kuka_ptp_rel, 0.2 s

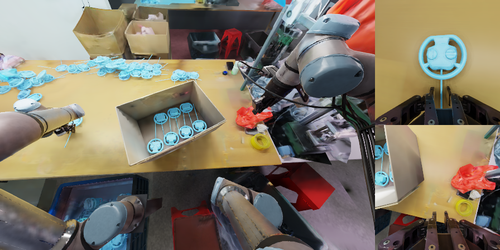R joints 65 -108 102 -84 -90 142, 380 -330 353, 0 0 -100, 24 -97 0, 20. L joints 122 -55 95 -139 -83 -155, 489 808 21, 6 18 -98, 16 -97 -17, 30. Camera 75 18 755, 51 -5 -86, -5 -100 3

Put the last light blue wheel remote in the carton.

R: GRIP(19.5)
L: PTP_REL {A1 0.00, A2 -0.05, A3 0.05, A4 -0.01, A5 0.00, A6 0.00}
L: GRIP(29.6)
